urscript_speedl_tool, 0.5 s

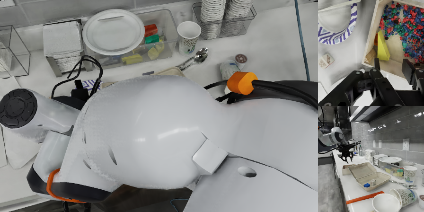R -273 700 307, -10 96 27, 23 29 -93, 41. Camera 802, 0 86 50, 100 0 0

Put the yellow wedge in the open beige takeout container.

speedl(in_tool([-0.003, -0.012, 0.084, 0.04, 0.04, -0.01]), a=5)
rq_move(138)
